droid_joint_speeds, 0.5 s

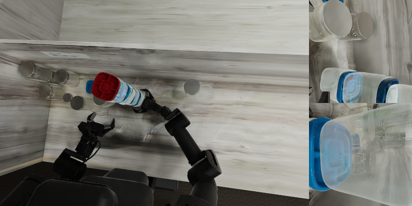R joints -9 -20 47 -73 -13 -12 29, 369 62 68, 33 91 -27, 94 -34 0, 106. L joints 57 15 -3 -143 7 27 3, 261 196 150, 82 -16 -56, -19 -98 0, 107. Camera 296 -165 949, 6 12 -99, 9 -99 -12

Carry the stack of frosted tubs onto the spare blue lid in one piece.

[0.20, -0.38, -0.11, -0.46, -0.14, 0.07, 0.02, 0.00, -0.09, 0.15, -0.24, 0.02, -0.02, 0.00, 0.18, 0.00]
